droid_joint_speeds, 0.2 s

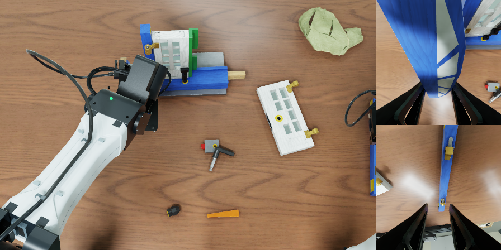R joints -21 108 78 -64 7 -15, 295 -390 90, -11 -8 -99, -12 -99 9, 38. L joints -25 90 65 -45 -17 -22, 340 158 141, 41 16 -90, 6 -99 -14, 43. Camera 34 36 901, 34 0 -94, 0 -100 0

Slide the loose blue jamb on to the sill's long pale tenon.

[-0.17, 0.26, 0.16, -0.07, -0.10, -0.10, 0.59, -0.05, -0.01, -0.03, 0.15, -0.05, -0.17, 1.00]
